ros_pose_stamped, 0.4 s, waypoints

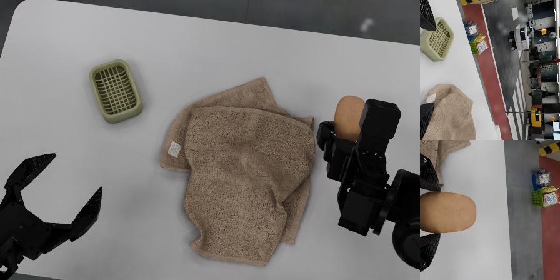R 565 -106 110, 70 -6 -71, -7 -100 1, 58. L 401 349 168, 88 -39 -26, -43 -89 -11, 92. Camera 207 99 1009, 31 5 -95, 15 -99 0
right_pose: {position: {x: 0.5655, y: -0.1056, z: 0.1097}, orientation: {x: 0.923, y: -0.033, z: 0.382, w: 0.016}}
right_gripper: {position: 0.0576}
left_pose: {position: {x: 0.4012, y: 0.3493, z: 0.1681}, orientation: {x: 0.766, y: -0.211, z: 0.600, w: 0.092}}
left_gripper: {position: 0.0924}

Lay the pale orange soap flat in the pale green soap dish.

right_pose: {position: {x: 0.5486, y: -0.0669, z: 0.1239}, orientation: {x: 0.905, y: 0.188, z: 0.376, w: -0.065}}
right_gripper: {position: 0.0170}
left_pose: {position: {x: 0.4346, y: 0.2451, z: 0.2014}, orientation: {x: 0.764, y: -0.396, z: 0.481, w: 0.170}}
